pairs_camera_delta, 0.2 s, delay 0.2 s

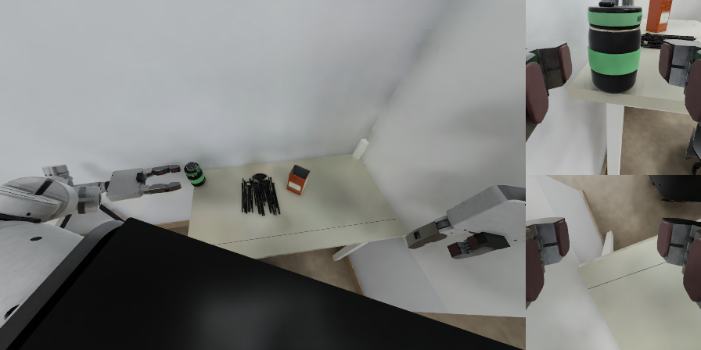R 518 220 521, 0 63 78, -96 -21 17, 101. L -430 9 867, 94 -16 31, 31 76 -57, 102. Base. Head 18 53. Camera 777, -1 -60 -80

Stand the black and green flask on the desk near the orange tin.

R: position x=+4 y=-6 z=+1 rotation rx=+0.5 ry=+0.3 rz=-0.3 | L: position x=+42 y=+5 z=+23 rotation rx=-0.7 ry=-0.1 rz=+0.5 | base forward=+0 left=+0 turn_left=-0.1 | head pan=+0.0 tilt=-0.2
